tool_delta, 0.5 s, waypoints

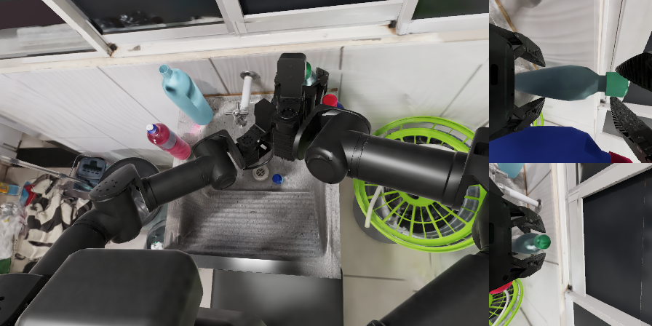R -15 709 422, 13 53 84, 99 0 -15, 56. L 0 870 432, 67 29 68, 72 -5 -69, 80. Camera 948, -21 94 27, 98 22 0

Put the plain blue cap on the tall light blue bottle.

R522499463500500500538 L450515413497495503468
